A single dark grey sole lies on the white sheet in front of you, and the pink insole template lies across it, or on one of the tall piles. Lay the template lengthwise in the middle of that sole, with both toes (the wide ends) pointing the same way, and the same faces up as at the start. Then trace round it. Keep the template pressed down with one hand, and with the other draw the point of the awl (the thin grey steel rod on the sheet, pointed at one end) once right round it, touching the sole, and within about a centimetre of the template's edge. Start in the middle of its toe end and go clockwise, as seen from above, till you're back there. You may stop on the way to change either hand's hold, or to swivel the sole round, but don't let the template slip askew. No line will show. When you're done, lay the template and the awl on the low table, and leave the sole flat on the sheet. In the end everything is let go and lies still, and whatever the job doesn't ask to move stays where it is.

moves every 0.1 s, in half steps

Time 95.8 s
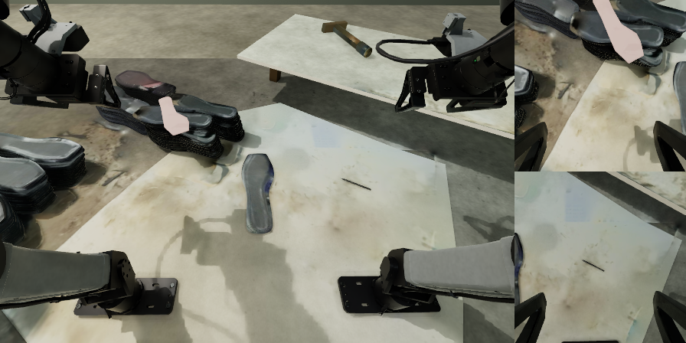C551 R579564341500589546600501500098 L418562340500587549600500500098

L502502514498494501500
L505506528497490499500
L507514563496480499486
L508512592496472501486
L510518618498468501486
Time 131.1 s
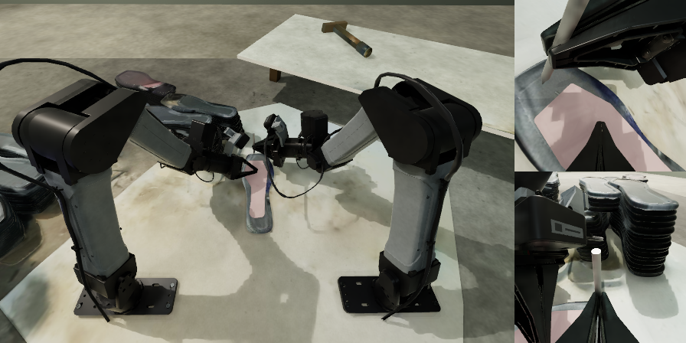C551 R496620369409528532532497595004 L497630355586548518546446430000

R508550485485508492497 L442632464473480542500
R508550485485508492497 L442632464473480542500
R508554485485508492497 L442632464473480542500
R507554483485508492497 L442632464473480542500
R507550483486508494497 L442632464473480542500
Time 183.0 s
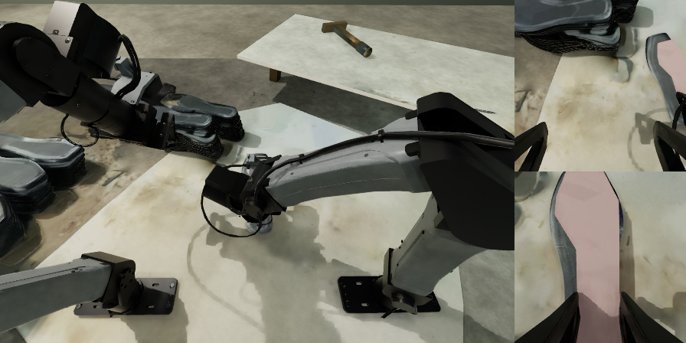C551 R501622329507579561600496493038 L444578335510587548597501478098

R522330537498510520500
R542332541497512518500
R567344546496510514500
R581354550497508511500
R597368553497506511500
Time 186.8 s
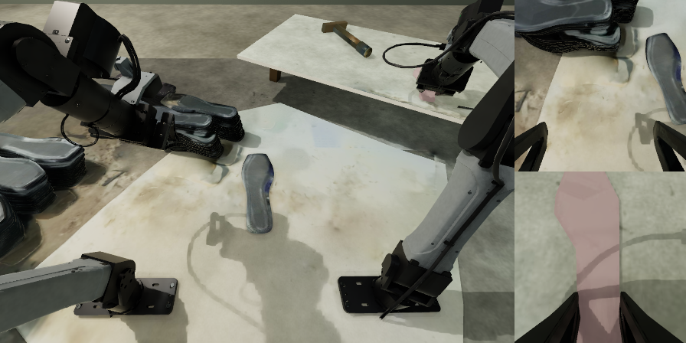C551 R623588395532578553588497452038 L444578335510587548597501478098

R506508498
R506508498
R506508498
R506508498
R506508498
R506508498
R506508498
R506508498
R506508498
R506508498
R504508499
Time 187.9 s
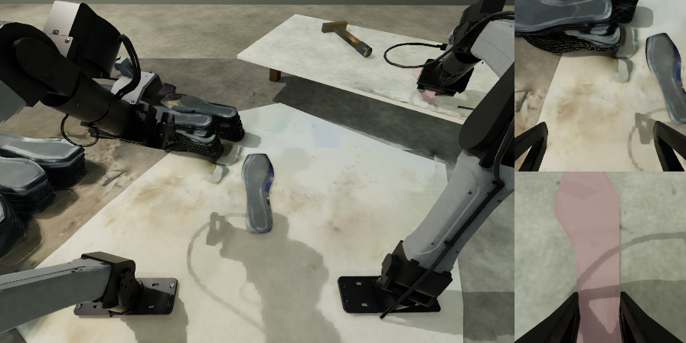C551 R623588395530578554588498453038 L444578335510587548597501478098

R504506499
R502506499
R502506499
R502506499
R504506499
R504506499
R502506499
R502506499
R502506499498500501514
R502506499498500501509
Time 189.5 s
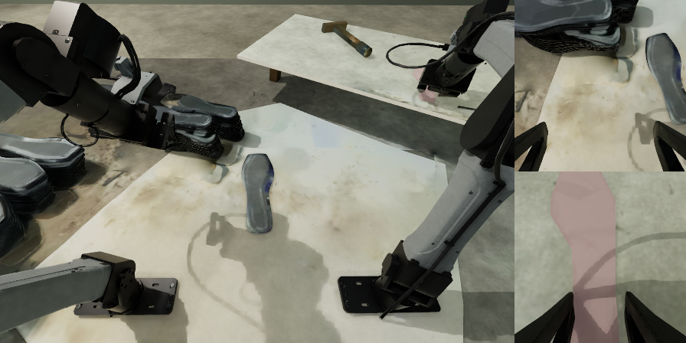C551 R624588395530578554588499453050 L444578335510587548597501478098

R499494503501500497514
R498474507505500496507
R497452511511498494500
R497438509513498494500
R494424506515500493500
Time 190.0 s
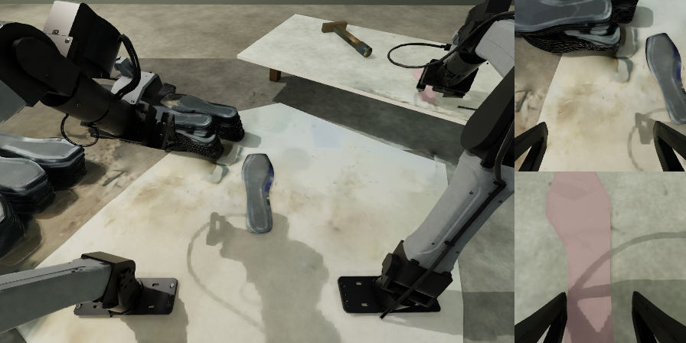C551 R625588394531578554588498452060 L444578335510587548597501478098

R491416499511498494500
R488414489509498495500
R483404478511496494515
R475398468511496494515
R463374449518494492520
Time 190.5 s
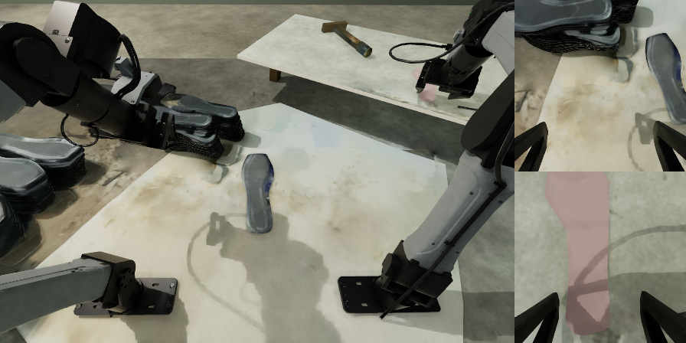C551 R623585389529583548588497453078 L444578335510587548597501478098

R455344439528492489513
R445342425531490490517
R439364421529488491511
R447402437523486495505
R454428454518488496500
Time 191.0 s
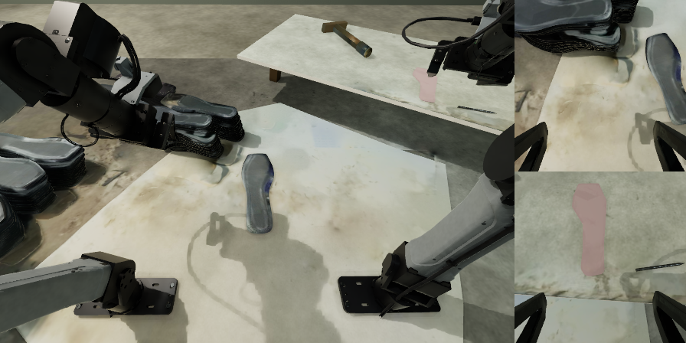C551 R616567376530576558590497457098 L444578335510587548597501478098

R467446475516490497500
R477454486513494496500
R481452493513494496500
R484448495515496495500
R484448495515496495500
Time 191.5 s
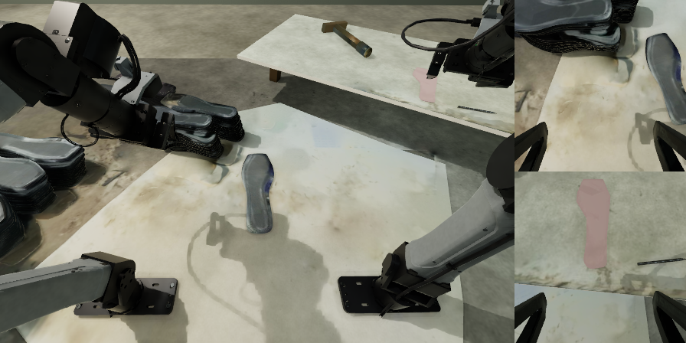C551 R614567374528576558591497459098 L444578335510587548597501478098

R484448495516496497500
R484446495516496497500
R484446495516496497500
R486446494515498495500
R486446494515498495500
R486446494515498495500
R486446494515498495500
R486446494515498495500
R486446494515498495500
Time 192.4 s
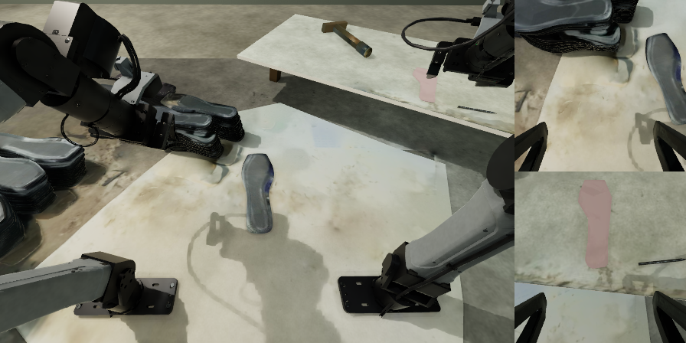C551 R614566374528575560591498460098 L444578335510587548597501478098

R488450495513498496500
R491464499510498497500
R497480503506500500500
R500486506
R500486506
R500488506
R500488506
R500488506
R500488506
R499486504
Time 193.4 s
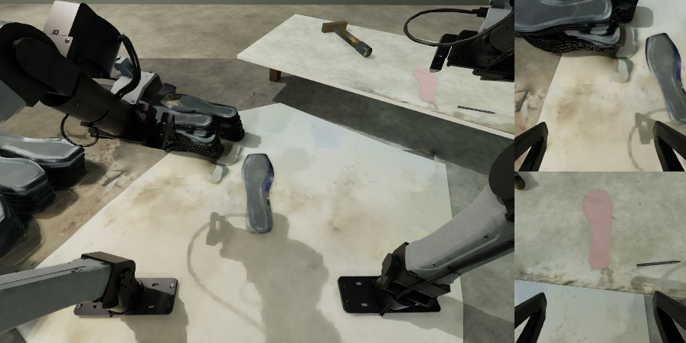C551 R612562373529573562592498460098 L444578335510587548597501478098

R499488504
R499490504
R499492504
R499492504
R499492504
R499492504
R499492504
R499494503
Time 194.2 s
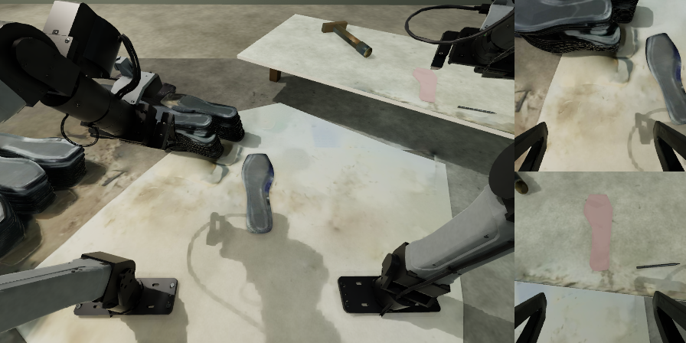C551 R612561373529572564592498460098 L444578335510587548597501478098

hold
hold
hold
hold
hold
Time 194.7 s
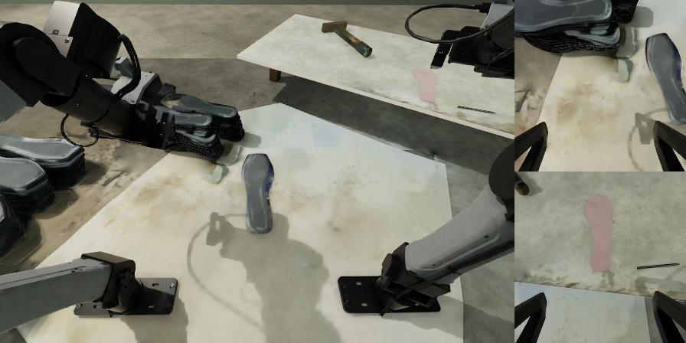C551 R612560373529572564592499460098 L444578335510587548597501478098

hold
hold
hold
hold
hold
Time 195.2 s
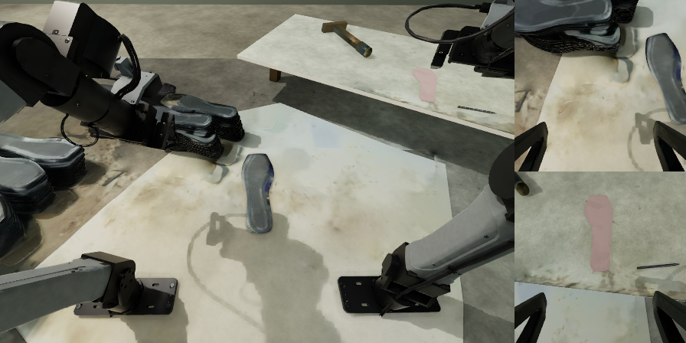C551 R612560373529572564592499460098 L444578335510587548597501478098

done
